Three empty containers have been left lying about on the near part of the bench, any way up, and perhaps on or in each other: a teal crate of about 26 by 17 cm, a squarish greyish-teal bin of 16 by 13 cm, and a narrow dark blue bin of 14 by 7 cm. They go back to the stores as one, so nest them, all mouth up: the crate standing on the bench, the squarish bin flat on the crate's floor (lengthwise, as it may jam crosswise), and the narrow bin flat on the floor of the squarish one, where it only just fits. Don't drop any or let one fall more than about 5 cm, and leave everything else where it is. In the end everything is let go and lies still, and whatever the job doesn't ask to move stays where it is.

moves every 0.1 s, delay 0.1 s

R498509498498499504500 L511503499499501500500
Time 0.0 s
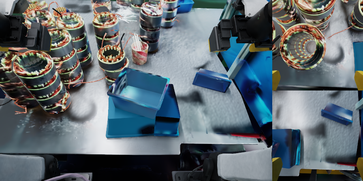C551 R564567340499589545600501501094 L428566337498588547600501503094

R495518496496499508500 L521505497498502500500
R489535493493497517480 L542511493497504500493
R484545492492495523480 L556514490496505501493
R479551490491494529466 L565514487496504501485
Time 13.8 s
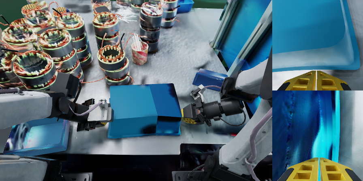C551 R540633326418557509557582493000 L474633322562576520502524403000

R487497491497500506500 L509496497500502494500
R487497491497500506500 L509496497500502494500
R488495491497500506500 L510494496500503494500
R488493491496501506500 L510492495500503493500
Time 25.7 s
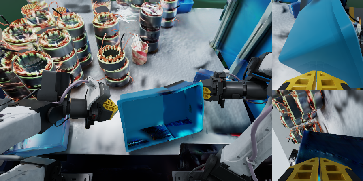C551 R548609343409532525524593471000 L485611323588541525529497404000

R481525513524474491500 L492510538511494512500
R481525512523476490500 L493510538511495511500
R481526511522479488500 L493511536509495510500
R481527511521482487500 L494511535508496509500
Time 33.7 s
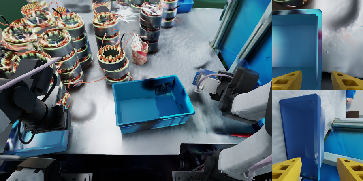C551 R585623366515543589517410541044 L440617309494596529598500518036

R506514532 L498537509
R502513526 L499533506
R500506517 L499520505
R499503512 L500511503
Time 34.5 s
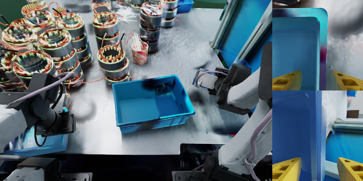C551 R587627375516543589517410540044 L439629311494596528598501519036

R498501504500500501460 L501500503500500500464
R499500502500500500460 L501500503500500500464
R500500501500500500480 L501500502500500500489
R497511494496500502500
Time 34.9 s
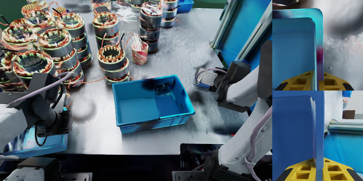C551 R587624378517540590516409537003 L439629312494596528598500519004

R497510495496499501500
R497510495496499501500
R497503494497499500498 L502494501
R498496493 L504489500
R498484492 L507479499
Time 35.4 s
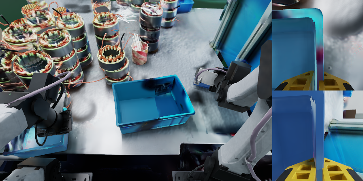C551 R587624377517541590517409539003 L440629311495596527598500518004

R500472492 L509471500
R501470495 L506472506504499500498
R503469500505500497498 L502478509506498501498
R505470505508500496498 L499485506504498501498
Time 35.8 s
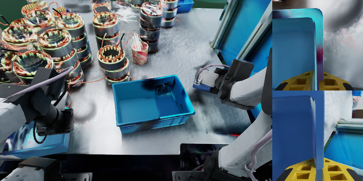C551 R585624372515550585520414547002 L442624310496597524598500517004

R505470506508500496498 L498488504504498502498
R505472507508500496498 L498488505504498502498
R506471507509500496498 L498488505504499502498
R506471508509500496498 L497488505504499502498
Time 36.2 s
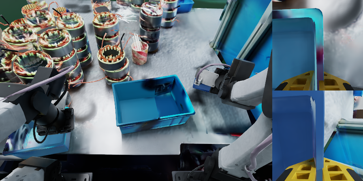C551 R585624372515550585520414547002 L443624310496597524598499518004

R506472507509500496498 L497490505504499502498
R505475507508500496498 L497494503503499502498
R503483505505499498498 L498497501
R502491504
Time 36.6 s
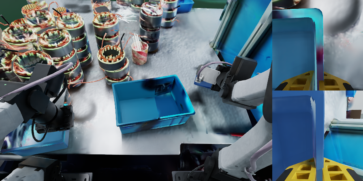C551 R586619373516545588518411542003 L442622311494596527598500519004

R501494504
R501496502
R501498501
hold
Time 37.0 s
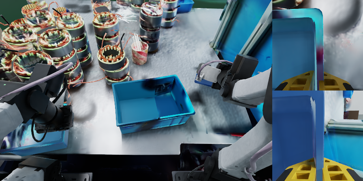C551 R586617374515543589517410541003 L442622311494596527598501519004

hold
hold
hold
hold
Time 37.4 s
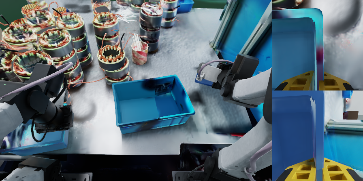C551 R586617375515543589517410541003 L442622311494596527598501519004

R499499500498500500498 L508494502
R498498501496499501498 L516489504
R495493504493498501498 L532477510500498501498
R493488507490497502498 L542470512499495503498
R491483509489496502498 L550465515500492504498
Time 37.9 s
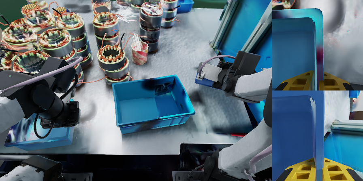C551 R586617374513554583520416551003 L453614313495596527599502512004

R489481511489495502498 L551464516502490504498
R486482512489494502498 L552466517504491504498
R485484512488494502498 L554468517505492504498
R485486512487494503498 L556474517505495505498
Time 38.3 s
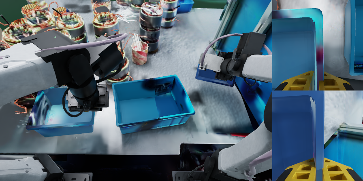C551 R583610376507567574521426564003 L473600318491595528599506512004

R485490513485494503498 L558478518505497505498
R485496513483493504498 L560486522505498504498
R484500513482493504498 L560493526504499503498
R484500513483493504498 L559503530502498501498
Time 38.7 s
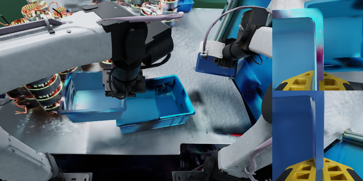C551 R580604378501579561521440578003 L496593325489594533599507511004

R484499514484493504498 L558511532500498500498
R486502512487494504498 L555519533497496499498
R488506511490495503498 L554525533494494498498
R490511507492496502498 L542525526493494497498
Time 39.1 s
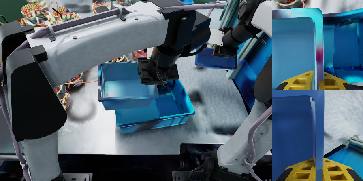C551 R578599381495587550519452586003 L517595337491594533599505514004

R491515504494497502498 L532524519493495496498
R492516502495497502498 L514516509494496498498
R492517502496498501498 L504511505495497499498
R492517502496498501498 L498510502496497501498
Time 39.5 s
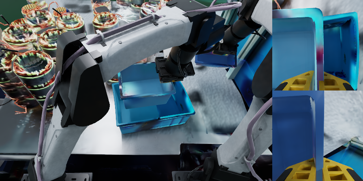C551 R577598381495587549518453586003 L526598340494595530599501516004

R492517502495498501498 L497510503496498501498
R494515501496498501498 L497512502496498502498
R497510500 L497513502496498502498
R499503499 L497511502497499502498
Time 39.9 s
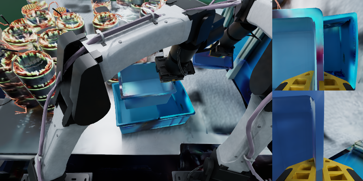C551 R576602382493589545517456588003 L525600341493596528598502518004

R499502499 L498506501
R499502499 L498502500
R499502499 L499502499
R499502499 L499502499
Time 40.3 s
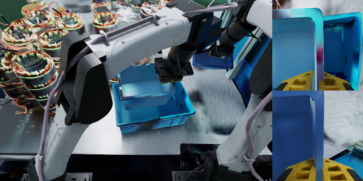C551 R575602382493589546517456588003 L525601341493596527598502518004

R499502499 L499502499
R499502499 L499502499
R499502499 L499502499
R500502499 L499502499
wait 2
R500502499
hold
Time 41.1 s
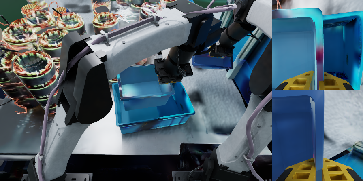C551 R575602382493589545517456588003 L525601341492596526598503518004

hold
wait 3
L501504499
L503509498
L506519498500500499498
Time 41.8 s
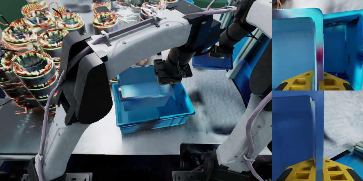C551 R575602382493589545517457588003 L524604341491596525598505518004

L510525498
L509531498
L509532498
L510533497
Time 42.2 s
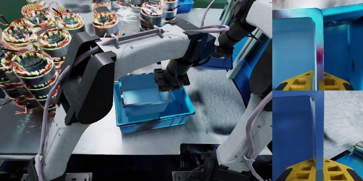C551 R575602382493589545517457588003 L526615342491596526598504518004

L511536497
L509533497
L507531497
L505523496
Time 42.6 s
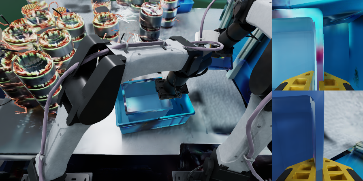C551 R575602382493589545517457588003 L528625342492596526598503518004

L505516497
L505509497499499499522
L506506497499499499522
L505506497499499499513
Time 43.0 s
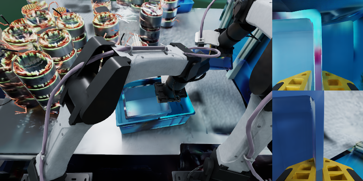C551 R575602382493589545517457588003 L528628342492596526598504518024

L505506497
L505506497
L505506497
L505505497
L504504497
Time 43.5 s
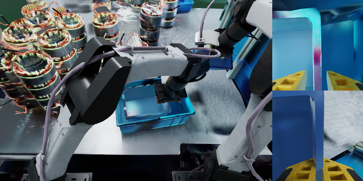C551 R575602382493589545517457588003 L528629341491596526598504518024

L503501499
hold
hold
hold
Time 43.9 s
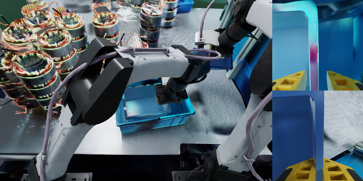C551 R575602382493589545517457588003 L529629341492597525598503519024

L501492500
L501485500
L499467499
L498453498
R491495495499499500498 L485450495502502498500
R482491491498498500498 L474450491504504496500
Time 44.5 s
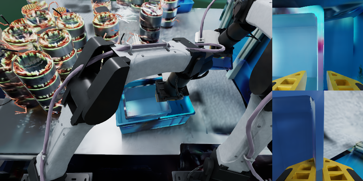C551 R575602382493589545517457589003 L527622340490597523598506519024

R462483479495496500498 L451454485504507496500
R449475471494495499498 L437459481505510497500
R442471465494496497498 L428466482505511498500
R441472463495496496498 L425471483504513499500
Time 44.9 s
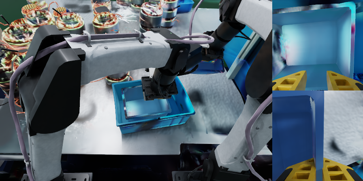C551 R555601371488594531506470595003 L506611332494596526599503512024

R443483462493497494498 L426474482504514499505
R445492460491497493498 L427476481504515499505
R446499459489497492498 L428477480504515499500
R447501460489497491498 L429479479504516500500
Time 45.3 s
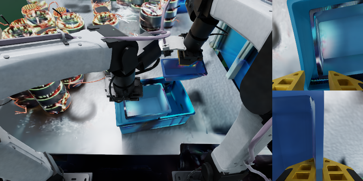C551 R533600357491598516493484598003 L482604326499595530600500503028

R447503462489496491498 L428481477504516501500
R447507465489496491498 L428482475503517501500
R454508474491497493498 L440486478502517501500
R462507480494499494498 L453489481502518501500
